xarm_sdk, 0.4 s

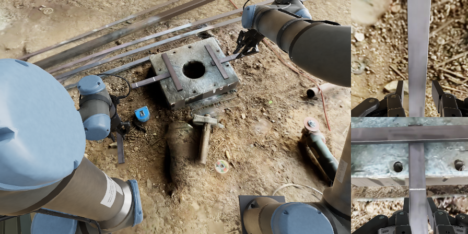R 713 -278 88, -19 46 -87, 92 38 0, 25. L 298 255 32, -23 -5 -97, 22 -98 0, 38. Camera 56 11 831, 40 0 -92, 2 -100 1
right.set_servo_cartesian([712.6, -277.7, 87.8, -179.8, -29.9, 112.3])
right.set_gripper_position(239)
left.set_servo_cartesian([297.8, 254.8, 31.7, -179.9, 13.9, 12.5])
left.set_gripper_position(370)

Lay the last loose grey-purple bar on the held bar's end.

right.set_servo_cartesian([712.7, -277.8, 88.0, -179.8, -29.9, 112.2])
right.set_gripper_position(0)
left.set_servo_cartesian([298.3, 254.9, 21.6, -179.9, 14.0, 12.5])
left.set_gripper_position(331)
